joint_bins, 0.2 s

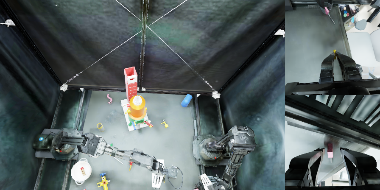R joints 88 -5 60 -46 32 -75, -241 -377 17, -17 37 -91, -92 -39 1, 31. L joints -12 44 -36 -18 50 2, -192 -158 99, -35 -45 -82, -94 22 28, 3. Camera -207 7 1226, 44 -2 -90, 4 -100 4

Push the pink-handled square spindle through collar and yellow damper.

127 127 130 126 127 129 112 128 128 128 128 128 128 0
